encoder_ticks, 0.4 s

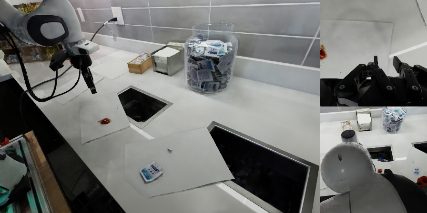R joints 1 -5 14 -151 2 146 31, 410 107 62, -1 1 -100, 33 94 0, 41. Camera 224 -575 404, 51 61 -61, 71 -70 -11
2056,1990,2206,327,2075,3714,2401,41

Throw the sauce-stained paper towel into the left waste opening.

2058,2041,2214,351,2046,3744,2454,41
